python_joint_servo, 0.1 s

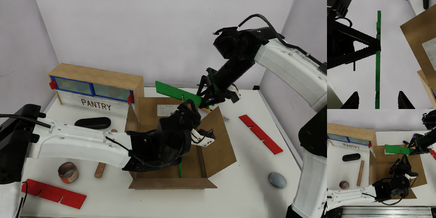R joints 28 108 117 -79 -24 112, 328 -139 262, 7 50 -86, 98 14 16, 43. L joints -77 115 86 21 -61 112, 268 -82 276, 96 -26 -7, 7 49 -87, 50. Camera -183 -18 678, 74 0 -67, 2 -100 2
right.servo_j([0.496, 1.890, 2.048, -1.386, -0.418, 1.958])
right.gripper.move(0.043)
left.servo_j([-1.335, 2.014, 1.506, 0.359, -1.066, 1.954])
left.gripper.move(0.050)

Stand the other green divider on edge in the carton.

right.servo_j([0.496, 1.887, 2.035, -1.375, -0.417, 1.956])
right.gripper.move(0.032)
left.servo_j([-1.305, 2.042, 1.550, 0.351, -1.021, 1.972])
